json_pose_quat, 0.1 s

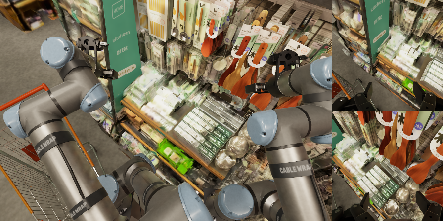R 354 -315 1329, 52 7 -85, 11 -99 -2, 88. L 393 291 1317, 53 -1 -84, -3 -100 0, 78. Camera -125 8 1884, 55 3 -84, 7 -100 1
{"right": {"position": [0.354, -0.315, 1.329], "rotation": [0.023, -0.961, -0.053, -0.272], "gripper": 0.088}, "left": {"position": [0.393, 0.291, 1.317], "rotation": [0.003, 0.960, -0.012, 0.279], "gripper": 0.078}}

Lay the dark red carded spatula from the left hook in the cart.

{"right": {"position": [0.341, -0.324, 1.337], "rotation": [0.035, -0.953, -0.073, -0.292]}, "left": {"position": [0.405, 0.279, 1.318], "rotation": [0.007, 0.954, -0.016, 0.299]}}
